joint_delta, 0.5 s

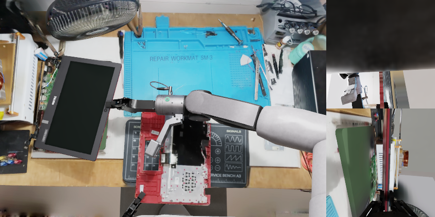R joints 61 18 -108 -75 -32 -17 -20, 360 207 98, 6 97 -22, 5 22 98, 8. L joints 60 25 16 -92 96 -1 58, 108 111 30, 83 -56 -5, -4 3 -100, 7. Camera 163 52 987, 21 1 -98, 2 -100 0

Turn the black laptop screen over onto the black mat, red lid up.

R502504504493502502498492 L501501500493498501508493
